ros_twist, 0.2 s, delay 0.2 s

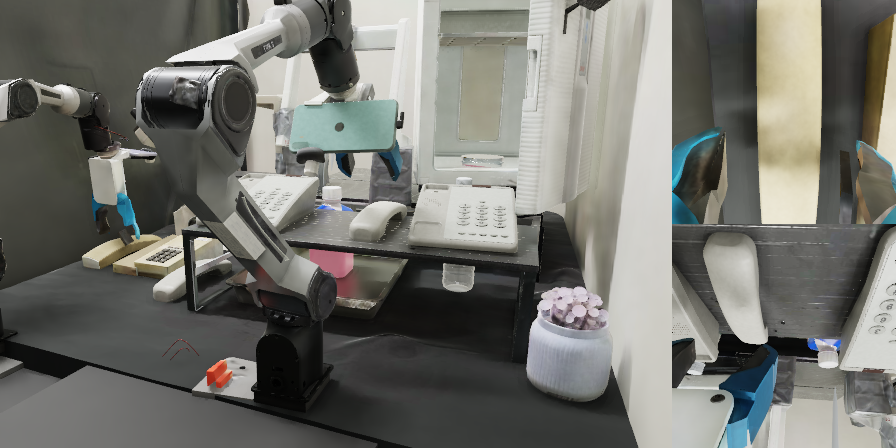R 269 -314 260, 65 -6 -76, 7 100 -2, 66. L 441 334 52, 18 -2 -98, -12 -99 0, 62. Camera -609 -487 380, 94 25 -23, 26 -97 1

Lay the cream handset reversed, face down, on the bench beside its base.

right_twist: {linear: {x: 0.000, y: 0.000, z: 0.000}, angular: {x: 0.00, y: 0.00, z: 0.00}}
right_gripper: {position: 0.066}
left_twist: {linear: {x: 0.003, y: -0.001, z: -0.006}, angular: {x: 0.00, y: 0.02, z: 0.01}}
left_gripper: {position: 0.063}
